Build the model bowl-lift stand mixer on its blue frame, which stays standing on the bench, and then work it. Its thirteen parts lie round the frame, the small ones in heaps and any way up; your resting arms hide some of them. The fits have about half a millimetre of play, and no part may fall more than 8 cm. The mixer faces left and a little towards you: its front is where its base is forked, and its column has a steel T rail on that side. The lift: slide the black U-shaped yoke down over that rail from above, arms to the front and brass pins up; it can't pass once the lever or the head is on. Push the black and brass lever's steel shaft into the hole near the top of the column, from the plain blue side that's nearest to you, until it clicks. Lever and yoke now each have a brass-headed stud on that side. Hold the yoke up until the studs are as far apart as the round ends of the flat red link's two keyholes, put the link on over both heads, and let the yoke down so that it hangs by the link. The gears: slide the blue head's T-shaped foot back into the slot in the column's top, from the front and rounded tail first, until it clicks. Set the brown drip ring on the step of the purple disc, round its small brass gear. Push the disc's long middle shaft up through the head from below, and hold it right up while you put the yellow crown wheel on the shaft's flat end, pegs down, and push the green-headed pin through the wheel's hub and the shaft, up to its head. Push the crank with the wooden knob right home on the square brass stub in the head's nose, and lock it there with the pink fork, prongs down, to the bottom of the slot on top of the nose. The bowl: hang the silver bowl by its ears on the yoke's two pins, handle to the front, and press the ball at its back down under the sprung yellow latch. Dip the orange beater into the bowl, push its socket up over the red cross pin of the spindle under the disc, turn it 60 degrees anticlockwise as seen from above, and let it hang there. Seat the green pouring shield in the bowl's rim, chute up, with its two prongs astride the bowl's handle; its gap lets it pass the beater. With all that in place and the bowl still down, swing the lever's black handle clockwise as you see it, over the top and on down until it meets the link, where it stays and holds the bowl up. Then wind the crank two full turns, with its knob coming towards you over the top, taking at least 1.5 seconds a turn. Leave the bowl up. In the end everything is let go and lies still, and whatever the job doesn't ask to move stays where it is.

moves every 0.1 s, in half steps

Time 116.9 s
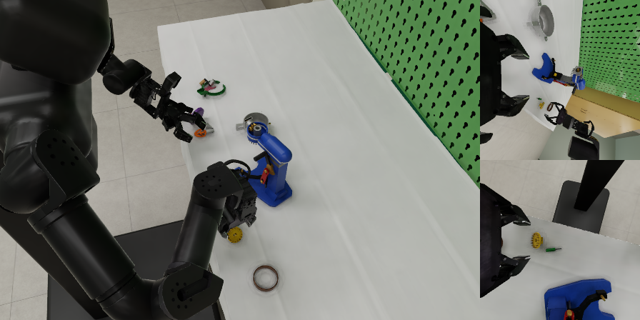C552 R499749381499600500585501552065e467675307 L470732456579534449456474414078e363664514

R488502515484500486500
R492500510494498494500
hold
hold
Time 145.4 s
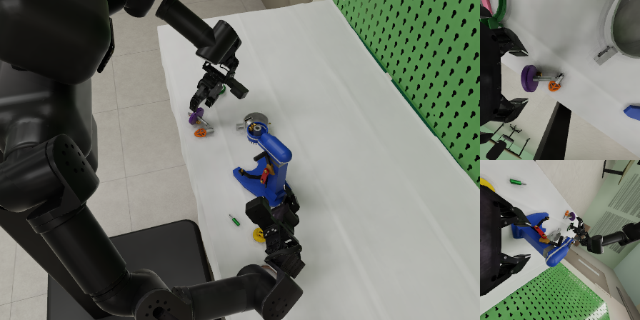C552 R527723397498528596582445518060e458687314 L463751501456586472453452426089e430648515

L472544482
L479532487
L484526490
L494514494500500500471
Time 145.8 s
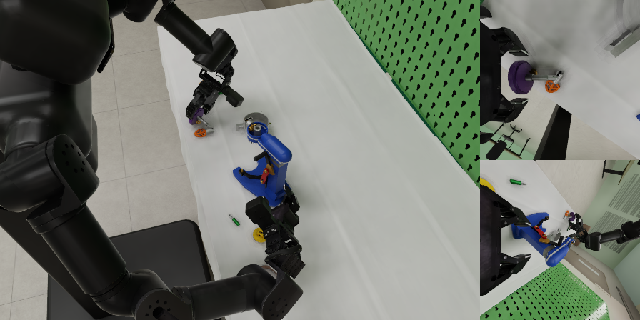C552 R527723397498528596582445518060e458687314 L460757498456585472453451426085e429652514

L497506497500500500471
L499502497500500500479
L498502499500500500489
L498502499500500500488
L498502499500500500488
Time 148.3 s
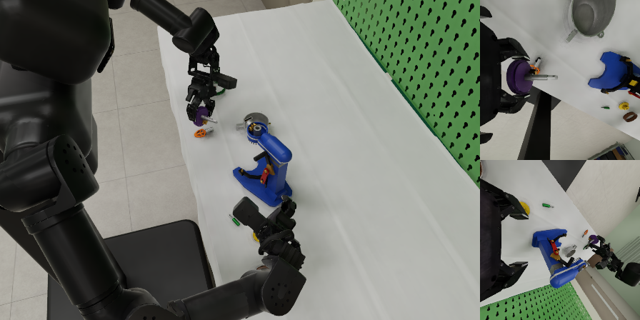C552 R524729386500559581565438545087e457680302 L467745484493588453441459431072e408646524

R485524465470492481500 L514494460484492467490
R485524465471492479500 L512494460483492469490
R485522465471490479500 L512494460483492469490
R487522464470490481500 L512494460483494469490
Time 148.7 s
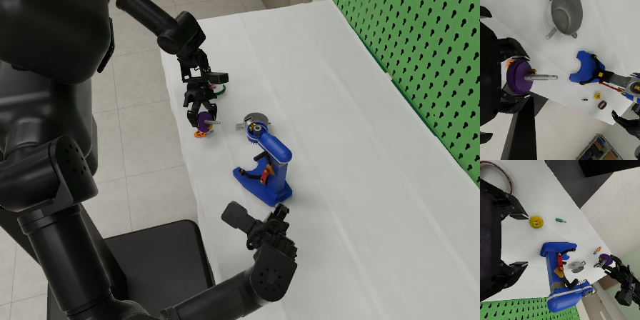C552 R522734379505575566552441562087e455676296 L472742475517581443435466433072e398646526

R486522466469490481500 L510494459483494469490
R486524466469490481500 L508496458483492469490
R485524465470490481500 L508496458484492471490
R485524465470492481500 L508498458484492471490
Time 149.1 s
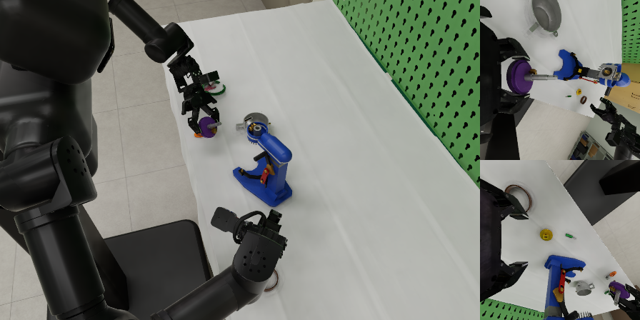C552 R521738372514586549539450577087e453673291 L477740467538567436431474432072e393648526

R485524465470492481500 L509496456483494469490
R482524466470490481500 L506500458483494471490
R483524464470490481500 L508500458483492471490
R484522467470490481500 L511500457483492471490
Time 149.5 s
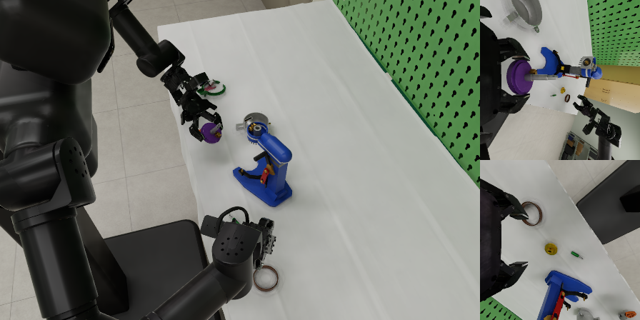C552 R519742365525592530527463589087e450671288 L480737458556546431429483432072e393653524

R484522467470490483500 L509500456483494471490
R484524467470490483500 L511500455483494469490
R484524467470492481500 L511502455484492471490
R483522469472492482500 L508502458486494474490e511566468
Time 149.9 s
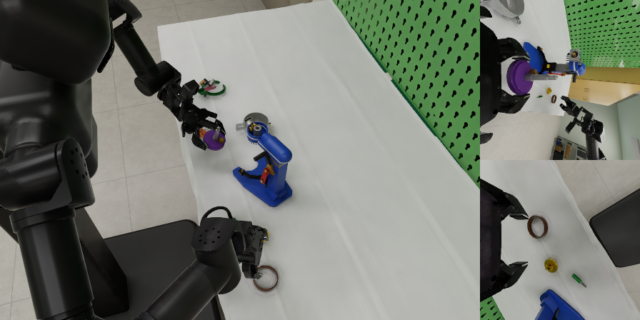C552 R517746358537592512517481597087e448670286 L484735449567524430429492430072e397664520

R483520475477492486500 L508500465487496476490e507560468
R486516478482494490500 L508502475488494481490
R489510488489498496500 L503504484492496491490
R491508490491498497500e491510501 L502502488496498492490
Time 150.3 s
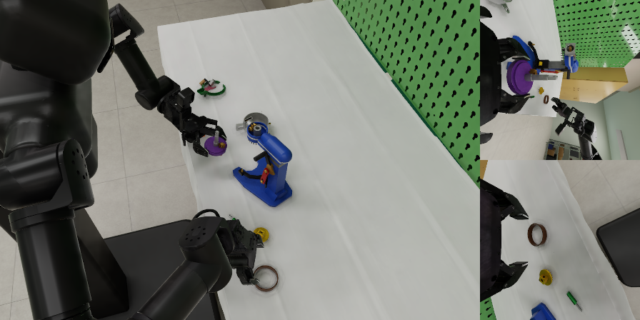C552 R515749354543590503514490599087e447671286 L485735445571512430430495429072e399672515

R495508490491496495500 L506496489495496490490
R493510489491496495500 L506498487493496489490
R494508487489498494500 L505498487493498489490
R491510489491498495500 L505498487495498490490
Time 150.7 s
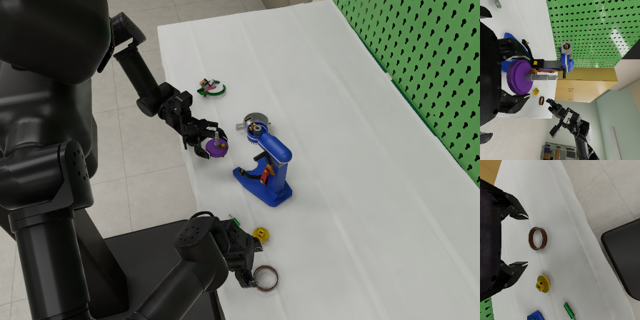C552 R515750352548588497511497599087e445672286 L487734442572503431431498428072e401677511

R491510490491496495500 L505498487495496490490
R492508493494498498500 L503498492496498494490
R494504498
hold
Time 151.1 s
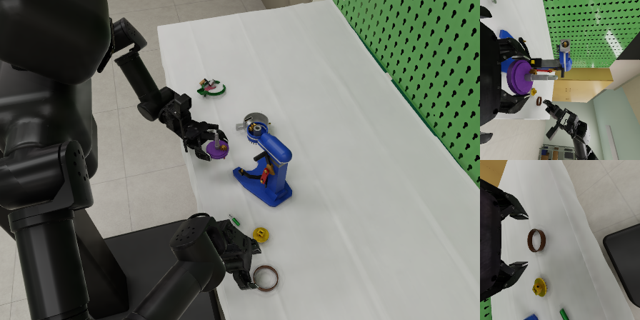C552 R515751351549587495510500600087e445673287 L487734440573499432432499427072e401680509

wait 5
R513526498500502500500
R526550498499504497500
R528550497
R526540498
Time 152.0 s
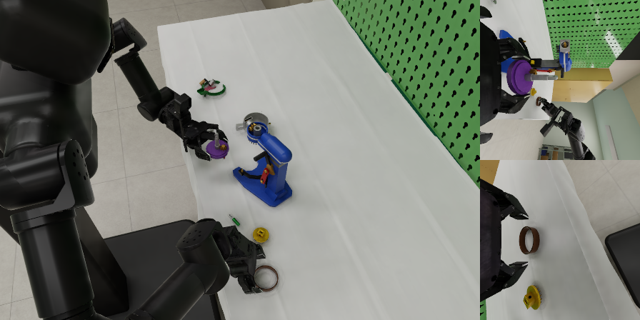C552 R518759351550587494511500599087e446677290 L487734441573499432432499427072e401680509

R522528497
R516520497
R509510499500500500470
R506502500500500500470
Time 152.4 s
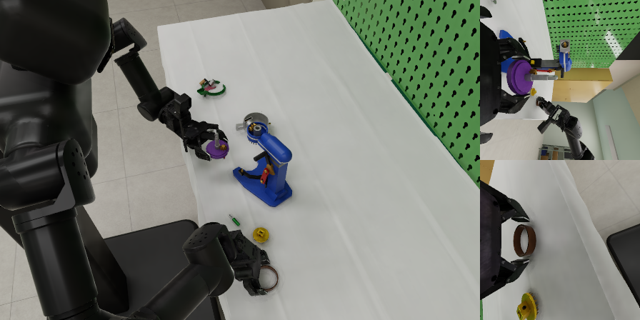C552 R521763350550587494512500599073e446678292 L487734441573499432432499427072e401680509

R504500501500500500479
R503498499500500500489
R503496499500500500489
R501496498500500500489
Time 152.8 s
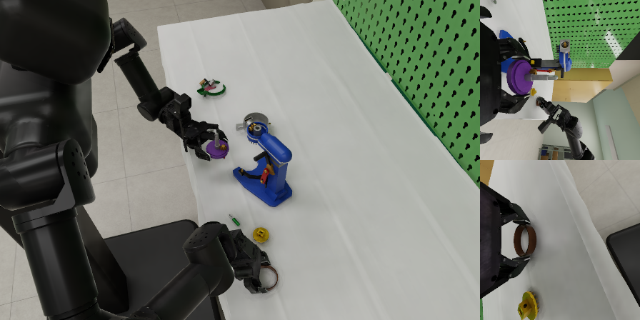C552 R521762351549587494512500599069e447678292 L487734441573499432432499427072e401680509

R503484499
R503470499
R505452498
R505440498
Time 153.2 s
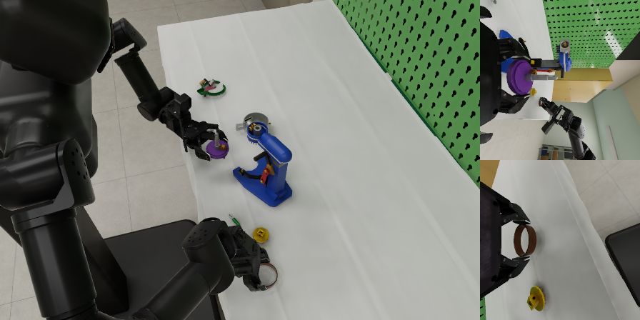C552 R520756350549587494512500599069e447676290 L487734441573499432432499427072e401680509

R507460498
R508484501
R504496499
R504496499
R503498499
R503498499
R503498499
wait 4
R489466532500490500490
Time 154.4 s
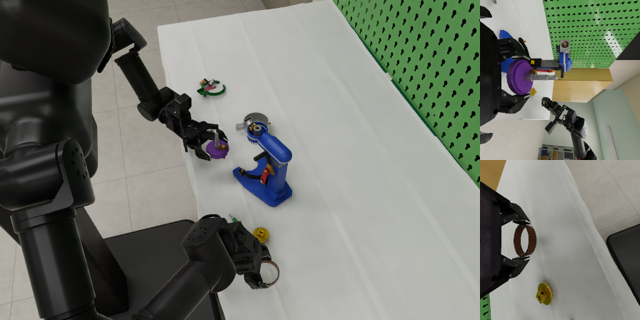C552 R520752351549587494511501599069e448674289 L487734441573499432432499427072e401680509

R476434564500482500490
R475420580501480498490
R473420578501480498490
R472422581502478501490
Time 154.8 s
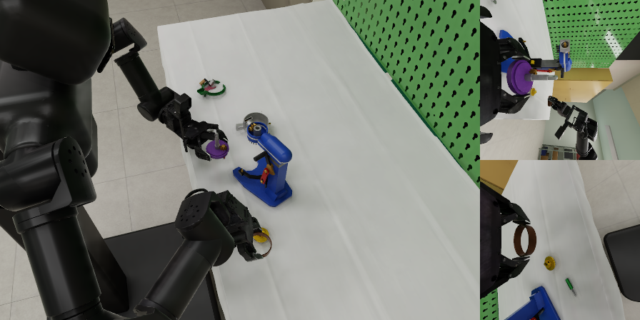C552 R515736366550587501497501600069e452674291 L487734441573499432432499427072e401680509

R473422579502478501490
R473420579503478499490
R472420581502478501490
R472420581500480500490
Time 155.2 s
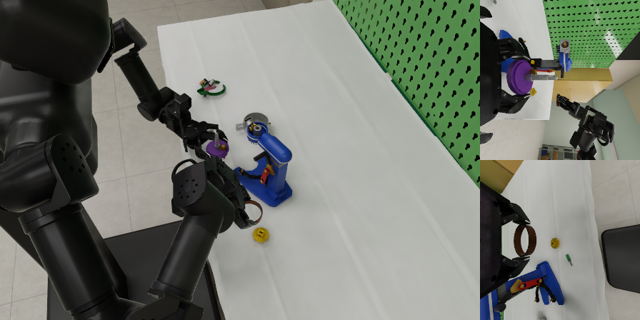C552 R508720381548587508482501598069e458675298 L487734441573499432432499427072e401680509

R474420582501480498490
R473440578503480499490
R476456570503480499490
R477466560500482500490e542484538
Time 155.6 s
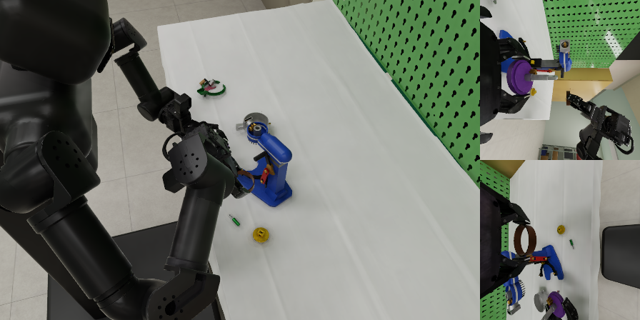C552 R503709396547587515468500595069e466677309 L487734441573499432432499427072e401680509

R477478560500484500490e544480538
R478486564498482499490
R474492563499482502490
R475500566500484500490
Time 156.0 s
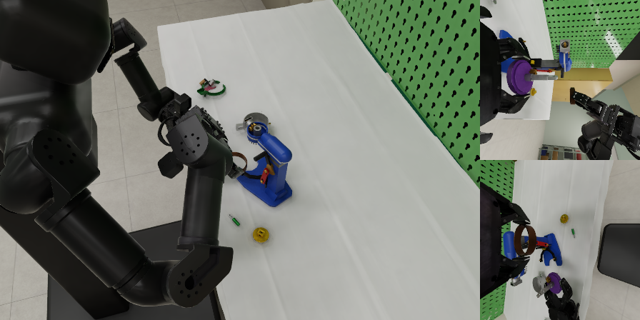C552 R498706408545587521457500590069e473675317 L487734441573499432432499427072e401680509

R473508567500482500490e532484547
R470512570499480502490e536476548
R486504540498488499490
R484506541498488499490
